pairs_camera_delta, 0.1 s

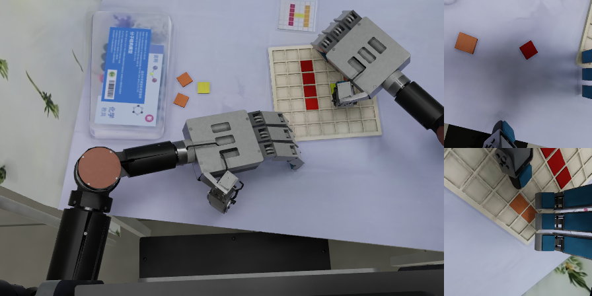R 249 -158 974, 25 10 96, 14 98 -14, 17, tips -99 -69 134, -90 -97 126, -65 -113 122, -39 -128 118. L 31 67 891, -15 40 90, 66 -64 39, 142, tips -105 37 147, -155 202 129, -125 219 128, -95 235 127. Camera 907, 0 -28 -96

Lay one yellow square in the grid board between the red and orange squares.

R: position x=+4 y=+0 z=+1 rotation rx=+0.0 ry=+0.1 rz=+0.0 grip=+4 thumb thumb_x=-1 thumb_y=+0 thumb_z=+0 index index_x=+0 index_y=+1 index_z=-1 middle middle_x=+0 middle_y=+1 middle_z=-1 ring ring_x=+0 ring_y=+1 ring_z=-1 | L: position x=+0 y=+0 z=+0 rotation rx=+0.0 ry=+0.1 rz=+0.0 index index_x=+1 index_y=-1 index_z=+1 middle middle_x=+0 middle_y=-1 middle_z=+0 ring ring_x=+0 ring_y=-1 ring_z=+0
